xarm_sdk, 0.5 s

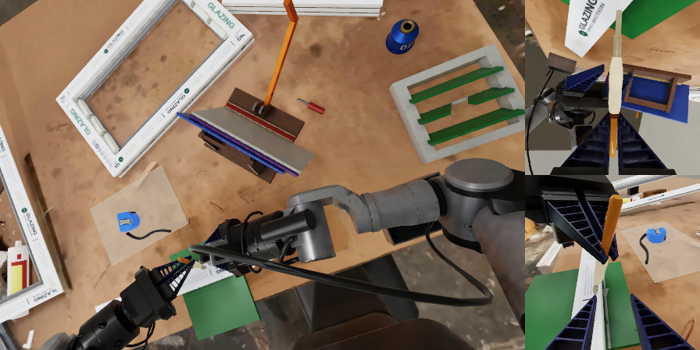R 238 222 87, 7 94 -33, 99 -11 -10, 45. L 239 245 142, 29 -83 -48, 86 44 -24, 10. Camera 258 -78 692, 16 17 -97, -39 -89 -22
right.set_servo_cartesian([238.0, 221.5, 87.4, -163.9, -69.8, 68.7])
right.set_gripper_position(368)
left.set_servo_cartesian([239.3, 245.0, 141.5, -154.0, 57.6, 139.6])
left.set_gripper_position(86)

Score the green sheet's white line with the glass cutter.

right.set_servo_cartesian([237.4, 228.1, 91.1, -162.1, -70.6, 67.1])
right.set_gripper_position(360)
left.set_servo_cartesian([239.1, 244.9, 141.5, -154.2, 57.6, 139.4])
left.set_gripper_position(0)
